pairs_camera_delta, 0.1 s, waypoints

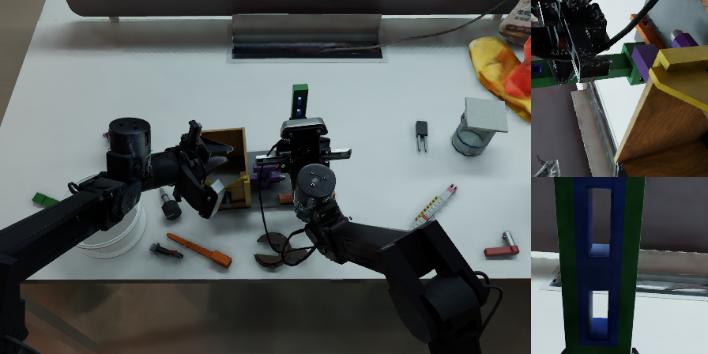R 62 -100 900, -9 -86 51, 100 -8 5, 26. L -75 -40 843, 79 -22 58, -30 68 67, 25. Camera 852, 0 -51 -86

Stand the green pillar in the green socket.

R: position x=+0 y=+0 z=+0 rotation rx=-0.4 ry=+0.1 rz=-0.4 grip=+18 | L: position x=+0 y=+0 z=+0 rotation rx=+0.5 ry=-0.3 rz=+0.1 grip=+1
